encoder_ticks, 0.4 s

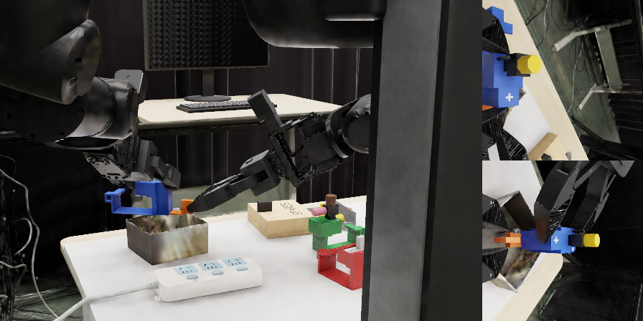R joints -5 -24 47 -87 -12 7 13, 381 55 89, 50 72 -47, 82 -57 0, 19. L joints 14 27 -18 -107 12 23 -11, 423 117 121, 70 -48 -53, -57 -82 0, 60. Camera -599 405 400, 89 -40 -21, -41 -91 0
1993,1775,2580,1058,1914,2122,2191,19,2202,2352,1846,835,2188,2306,1918,60

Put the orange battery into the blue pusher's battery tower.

2031,1689,2557,959,1889,2150,2201,19,2202,2353,1846,832,2191,2308,1916,19
